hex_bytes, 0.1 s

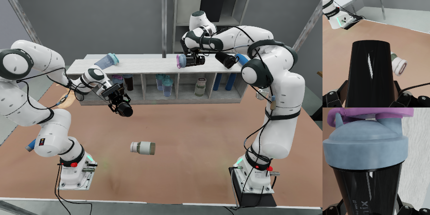R 238 562 1054, 11 95 28, -18 -26 95, 77. L -240 739 715, 59 61 -52, -76 23 -60, 77. Camera 967, -1 70 71, 100 1 0

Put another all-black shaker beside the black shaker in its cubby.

8437A07F58167EB8419768248347938298B6770944
